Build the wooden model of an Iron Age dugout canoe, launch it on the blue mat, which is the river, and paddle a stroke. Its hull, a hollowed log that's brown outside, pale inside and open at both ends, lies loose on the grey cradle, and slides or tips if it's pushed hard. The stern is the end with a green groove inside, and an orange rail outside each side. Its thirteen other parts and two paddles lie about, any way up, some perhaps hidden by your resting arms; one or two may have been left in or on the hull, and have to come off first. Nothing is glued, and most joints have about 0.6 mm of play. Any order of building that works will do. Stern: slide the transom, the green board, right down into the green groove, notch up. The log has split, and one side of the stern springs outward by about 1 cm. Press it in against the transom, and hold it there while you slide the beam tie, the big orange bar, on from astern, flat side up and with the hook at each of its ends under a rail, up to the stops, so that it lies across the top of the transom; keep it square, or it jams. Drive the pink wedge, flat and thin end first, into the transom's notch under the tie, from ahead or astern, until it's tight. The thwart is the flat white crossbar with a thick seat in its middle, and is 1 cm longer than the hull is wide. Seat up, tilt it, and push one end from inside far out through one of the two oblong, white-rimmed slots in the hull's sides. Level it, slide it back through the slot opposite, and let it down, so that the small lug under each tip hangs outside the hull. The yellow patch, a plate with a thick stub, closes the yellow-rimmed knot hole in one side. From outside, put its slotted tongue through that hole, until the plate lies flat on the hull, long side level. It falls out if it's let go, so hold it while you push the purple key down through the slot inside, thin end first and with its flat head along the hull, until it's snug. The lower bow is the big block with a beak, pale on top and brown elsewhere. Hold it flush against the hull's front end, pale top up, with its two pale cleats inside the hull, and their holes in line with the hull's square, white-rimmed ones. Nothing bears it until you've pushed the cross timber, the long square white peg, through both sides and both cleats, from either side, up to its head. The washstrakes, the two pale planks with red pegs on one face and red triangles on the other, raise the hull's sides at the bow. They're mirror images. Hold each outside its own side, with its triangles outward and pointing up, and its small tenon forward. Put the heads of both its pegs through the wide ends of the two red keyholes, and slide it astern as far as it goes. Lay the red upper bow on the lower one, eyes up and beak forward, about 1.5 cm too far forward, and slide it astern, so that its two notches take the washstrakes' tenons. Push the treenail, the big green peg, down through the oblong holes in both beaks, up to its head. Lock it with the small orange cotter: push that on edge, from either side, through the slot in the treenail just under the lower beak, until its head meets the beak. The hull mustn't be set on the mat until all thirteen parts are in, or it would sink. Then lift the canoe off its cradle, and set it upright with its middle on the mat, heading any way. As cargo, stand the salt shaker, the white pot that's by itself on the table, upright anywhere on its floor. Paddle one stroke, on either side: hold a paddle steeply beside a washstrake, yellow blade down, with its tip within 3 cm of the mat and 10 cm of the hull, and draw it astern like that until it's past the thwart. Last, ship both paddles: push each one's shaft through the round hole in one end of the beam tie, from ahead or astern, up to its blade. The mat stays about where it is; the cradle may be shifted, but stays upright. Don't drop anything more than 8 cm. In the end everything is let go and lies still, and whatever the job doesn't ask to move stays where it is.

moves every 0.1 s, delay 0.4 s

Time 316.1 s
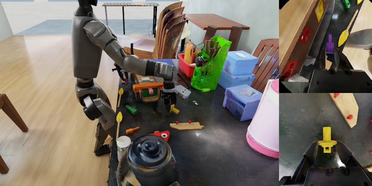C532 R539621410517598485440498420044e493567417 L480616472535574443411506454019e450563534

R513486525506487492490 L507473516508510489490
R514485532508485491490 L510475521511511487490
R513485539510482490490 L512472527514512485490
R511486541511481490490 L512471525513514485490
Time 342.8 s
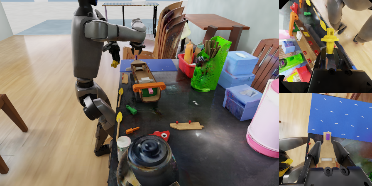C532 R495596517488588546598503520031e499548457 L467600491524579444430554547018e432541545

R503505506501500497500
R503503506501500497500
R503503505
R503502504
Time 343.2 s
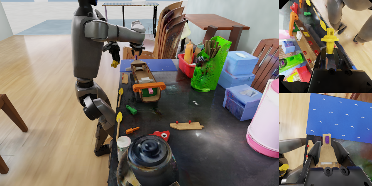C532 R495598518489588547598502519031e498549458 L467600491524579444430554547018e432541545

R503501504
R503500503
R503499503
R503499503
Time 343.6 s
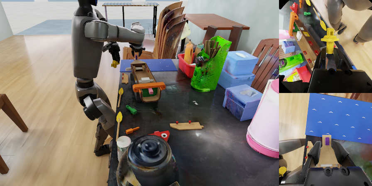C532 R495600519490588547598501519031e497550459 L467600491524579444430554547018e432541545

R503499503
R503498503
R503498503
R503499503
R503499503
R503498503
R503498503
R502498503
R503498503
R503498503
R502498503
R503498503
R503498503
R503498503
R503498503
R503498503
R503498503
R503498503
R502498502
R502498502
R502498502
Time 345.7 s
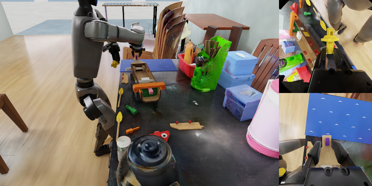C532 R495600519490588547598501519031e497551459 L467600491524579444430554547018e432541545

R502498502
R502498502
R502498502501500499470
R502498502501500499470
R502498502501500498483
R503498502501500498492
R502498502500500498492
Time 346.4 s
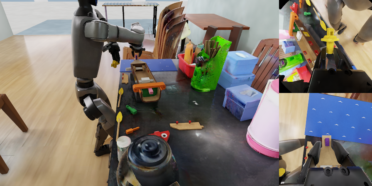C532 R495600519490588547598501519025e497551459 L467600491524579444430554547018e432541545

R502499502500500499492
R502499502
R502498502
R502498502
R502498502
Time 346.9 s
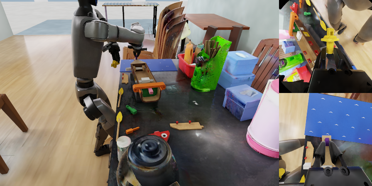C532 R495600519490588547598501519009e497551459 L467600491524579444430554547018e432541545

R502498502
R502498502
R502499501
R502499501
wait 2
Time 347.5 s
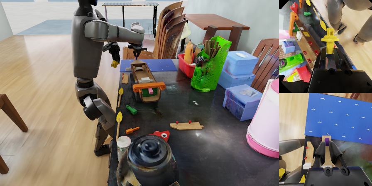C532 R495600520490588547598501519009e497551459 L467600491524579444430554547018e432541545

hold
hold
L502501493497494505490
L504503487495488509490
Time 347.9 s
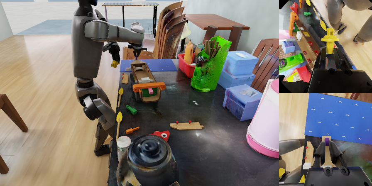C532 R495600520490588547598501520010e497550459 L467600491524579444430554547018e432541545

L505504484493483513490
L505504486493481514490
L505503487492481514490
L506502487492481513490
L506502488492482513490
L505502488492482513490
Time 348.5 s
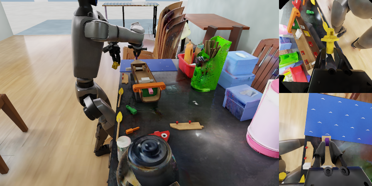C532 R495600520490588547598500520010e497550459 L468601487523578443420549534018e435544544

L505502489492482513490
L505502489493481513490
L506502489493482513490
L506502489493482513490
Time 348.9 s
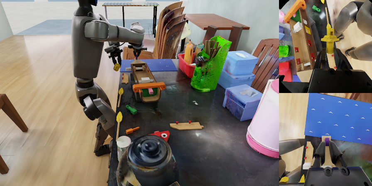C532 R495600520490588547598500520010e497550459 L470602482523577440408537511018e439549543

L506502490492482513490
L506502490492482513490
L506501490492482513490
L506501489492482513490
